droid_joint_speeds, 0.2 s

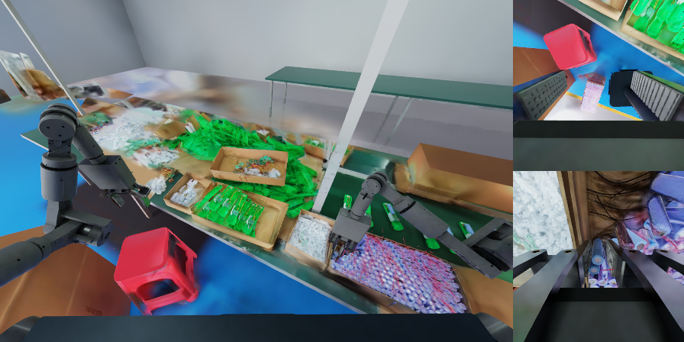R joints -75 69 77 -107 51 108 69, 370 -323 71, -15 7 -99, -47 -88 1, 21. L joints 37 80 -91 -110 -54 149 -54, 431 417 295, 2 -2 -100, -3 -100 2, 81. Torso joints 154. Base. Camera 56 0 774, 75 0 -66, -1 -100 -1

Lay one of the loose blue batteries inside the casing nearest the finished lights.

[0.00, 0.01, -0.01, -0.03, -0.01, 0.02, 0.03, 0.71, 0.00, 0.00, 0.00, 0.00, 0.00, 0.00, 0.00, 0.00, 0.000, 0.000, 0.000, 0.00]
